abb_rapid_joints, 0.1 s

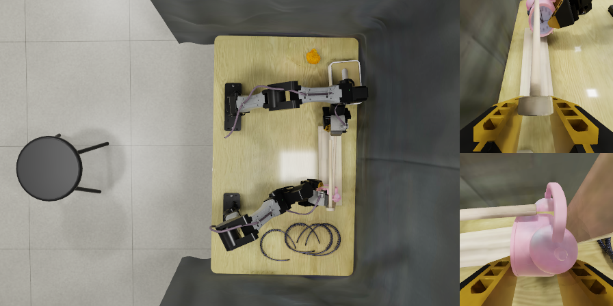R joints 27 85 33 11 20 23, 357 -112 78, 79 2 -61, -5 -99 -10, 47. L joints 5 121 95 -68 49 97, 402 141 108, 3 -75 -66, -100 -2 -2, 33. Camera 28 108 2028, -2 -3 -100, 100 1 -2
T_ROB_R: MoveAbsJ [26.6,84.9,33.1,11.4,19.9,23.0], vmax, fine, tool0;
T_ROB_R: g_MoveTo 46.7;
T_ROB_L: MoveAbsJ [5.0,121.4,95.0,-67.8,48.9,96.5], vmax, fine, tool0;
T_ROB_L: g_MoveTo 33.0;

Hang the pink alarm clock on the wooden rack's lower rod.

T_ROB_R: MoveAbsJ [26.7,85.3,32.7,12.6,20.1,23.0], vmax, fine, tool0;
T_ROB_R: g_MoveTo 29.5;
T_ROB_L: g_MoveTo 19.9;
